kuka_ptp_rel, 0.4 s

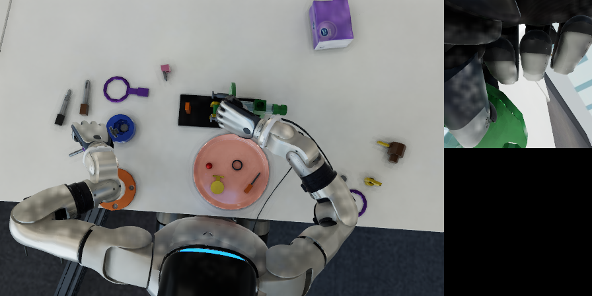R joints -37 -43 40 -8 -96 -30 -12, 325 -8 130, 73 9 -68, 5 -100 -7, 9, tips -9 -87 121, -11 -108 121, -1 -82 78, 13 -84 73, 29 -88 66. L joints -20 84 -70 -35 53 77 -50, 198 313 65, -19 19 -96, 92 39 -10, 15, tips 22 77 131, 19 104 130, 20 80 83, 32 82 74, 44 86 63. Camera 132 -11 899, 12 2 -99, 13 -99 0

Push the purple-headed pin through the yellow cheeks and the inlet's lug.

R: GRIP(0.0)
L: PTP_REL {A1 8.78, A2 2.39, A3 0.79, A4 -7.70, A5 2.79, A6 -1.95, A7 16.38}
L: GRIP(0.0)
